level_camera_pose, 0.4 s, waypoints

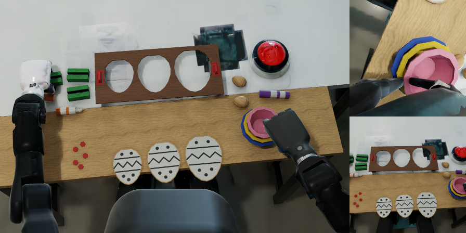R 252 1144 408, -16 96 24, -54 -29 79, 6, tips -29 109 168, -34 138 180, -33 98 111, -53 109 113, -68 107 107. L -355 1198 589, 0 100 0, -8 0 100, 33, tips -26 126 119, -19 188 119, -5 129 78, 15 132 75, 29 136 74. Camera 1215, 0 93 37, 100 0 0
R563786352484596524446471579006t500500500i500500500m500500500r500500500l500500500 L411799397500600500492500600033t500500500i500500500m500500500r500500500l500500500

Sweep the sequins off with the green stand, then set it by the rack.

R564783352485596524446472579000 L411797397500600501492499600000
